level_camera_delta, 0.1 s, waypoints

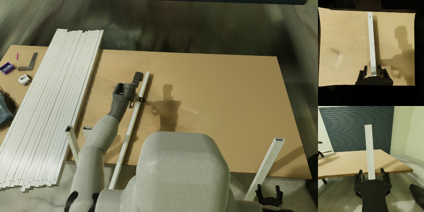R 479 1015 235, 7 -12 99, 100 0 -7, 71. L -115 1041 713, 10 89 45, 98 0 -21, 43. Camera 1072, 0 84 55, 100 0 0

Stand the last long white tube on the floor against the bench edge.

R499500501499501500501 L504502513500500500501
